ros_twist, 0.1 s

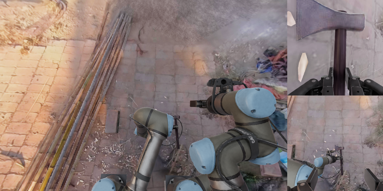R 367 -259 782, 46 1 -89, -2 -100 -2, 87. L 485 -287 66, 23 -66 -72, -4 -74 67, 26. Camera 66 9 1353, 52 2 -86, 2 -100 -1

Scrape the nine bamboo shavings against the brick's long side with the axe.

right_twist: {linear: {x: 0.000, y: 0.000, z: 0.000}, angular: {x: 0.00, y: 0.00, z: 0.00}}
right_gripper: {position: 0.087}
left_twist: {linear: {x: 0.001, y: 0.138, z: 0.000}, angular: {x: -0.01, y: -0.02, z: 0.05}}
left_gripper: {position: 0.000}
